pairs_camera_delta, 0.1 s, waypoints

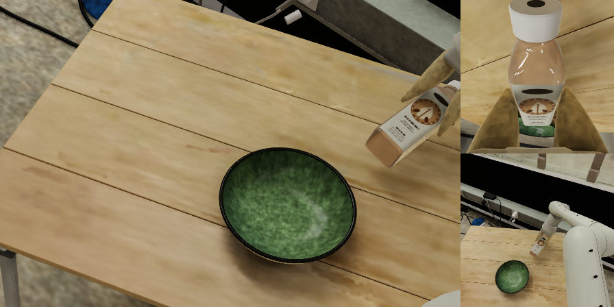R 314 -64 1098, -51 68 53, 65 71 -28, 69. Camera 853, 11 -62 -78

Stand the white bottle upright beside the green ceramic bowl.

position x=-34 y=-18 z=-55 rotation rx=+10.1 ry=-9.0 rz=-3.9 grip=-40
